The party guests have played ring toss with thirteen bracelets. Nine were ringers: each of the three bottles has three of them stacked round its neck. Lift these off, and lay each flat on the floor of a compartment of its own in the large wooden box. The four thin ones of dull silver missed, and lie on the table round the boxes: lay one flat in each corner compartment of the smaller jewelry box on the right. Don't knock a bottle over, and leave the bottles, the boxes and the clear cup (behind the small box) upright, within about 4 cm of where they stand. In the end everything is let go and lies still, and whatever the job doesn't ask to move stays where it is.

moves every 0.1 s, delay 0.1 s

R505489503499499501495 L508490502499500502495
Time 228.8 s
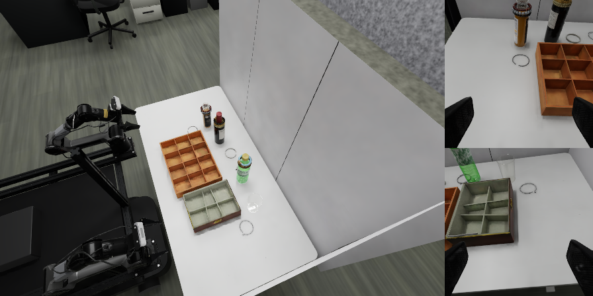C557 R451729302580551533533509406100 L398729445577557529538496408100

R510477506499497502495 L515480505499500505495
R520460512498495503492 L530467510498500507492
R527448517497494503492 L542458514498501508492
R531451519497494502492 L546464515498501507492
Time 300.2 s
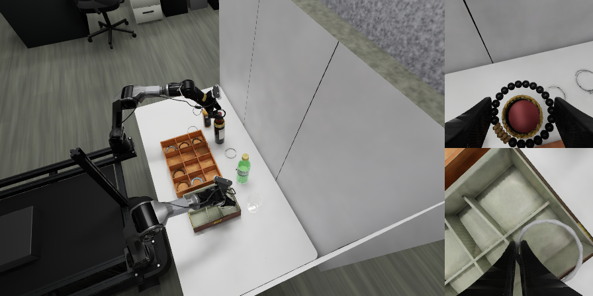C557 R504760350508594532595503468005 L504723450560580507513500401062

R502502500 L498490498
R502502500 L499492499
R502502501 L499493499
R502502501 L499493499
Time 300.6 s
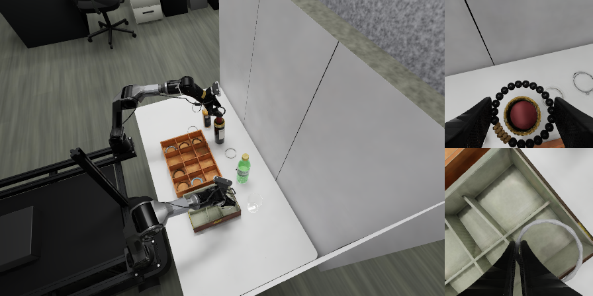C557 R504760350508594532595503468005 L504719450560580508513500401062

R501502500 L500495499
hold
L500503499
L500506499
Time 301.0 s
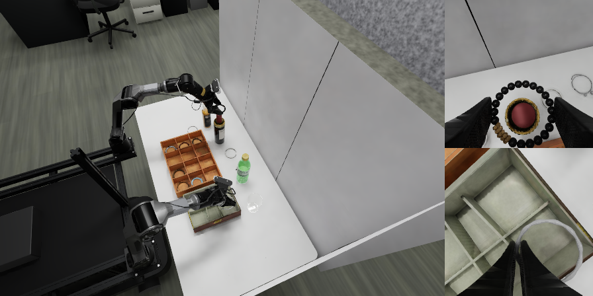C557 R504760350508594532595502468005 L504715450561579508513500401062

L500506499
L500504499
L500503499
L500503499
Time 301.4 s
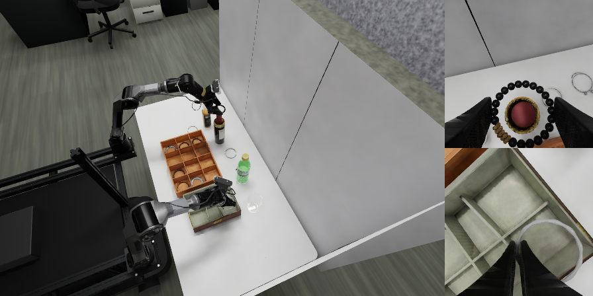C557 R505761350509594532595502468005 L504716450560580508513500401062

L500503500
L500503499
L500503499
L500503499
L500503500
L500503500
L500502500
L500502499
L500502499
L501502500
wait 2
L500502500
hold
R502508500 L488502494500501502500
R504517500 L476502489501503504500
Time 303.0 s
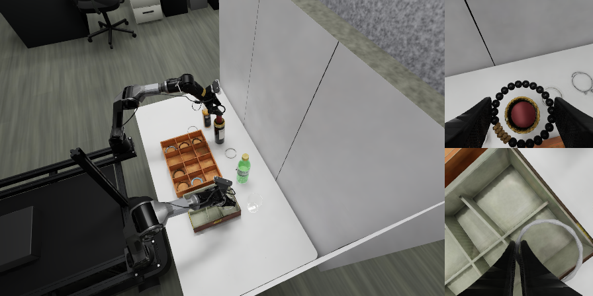C557 R505761350509594532595502468005 L504717450559581507513500401062

R505521500 L467503482501507506500
R505524500 L464500476502510506500
R504522500 L463501474502511507500
R504522500 L463505471502513509500
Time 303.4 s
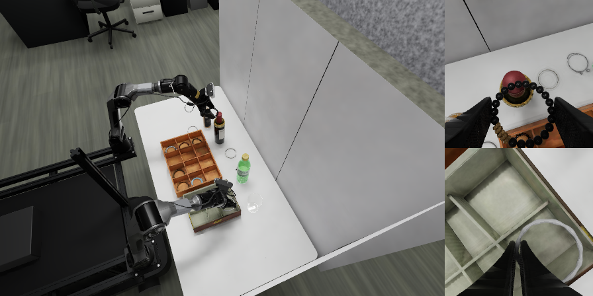C557 R506766350510594531595500469005 L494718445554584505506502400062

R504523499 L464509470503516511500
R503519498 L472508475502514509500
R503517498 L474515477502512509500
R502515499 L474521477502511510500
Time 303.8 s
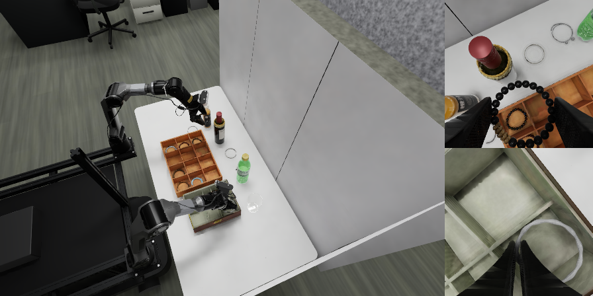C557 R506772350510594531595500469005 L484720437545589499491504401062

R501515499 L472526476502511511500
R501516499 L474530478501509510500
R500519499 L476533480501507509500
R500521499 L479535481501505508500
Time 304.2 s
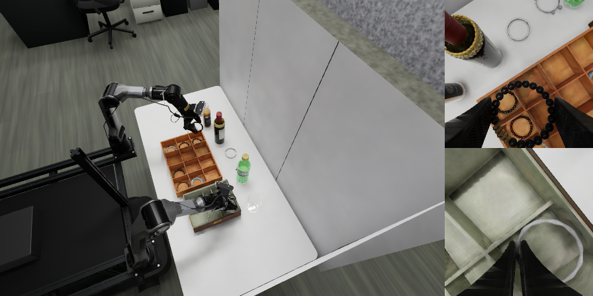C557 R507774349511594532595500469005 L475730430533594497480504402062

R498516499 L487524486501504504500
R500508500 L489524488501503504500
R500505500 L489528488501502504500
R500505500 L487535487501502505500
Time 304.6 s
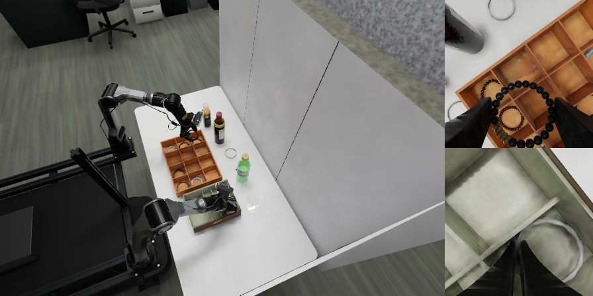C557 R507778349510594532595500469005 L469739426526597495475502403062

R500504500 L490527490501501504500
R500504500500500502514 L490529491501501505500
R499504500500500502506 L489533489501502506500
R499505499 L487538488501502506500
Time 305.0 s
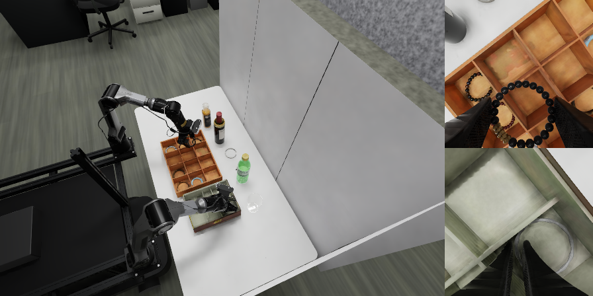C557 R507778349511594532595500469012 L465748422520598495473500404062

R497506499 L487536488501502506500
R497505499 L489533490501501505500
R498493500 L493521493501501503500
R499481501 L496512496
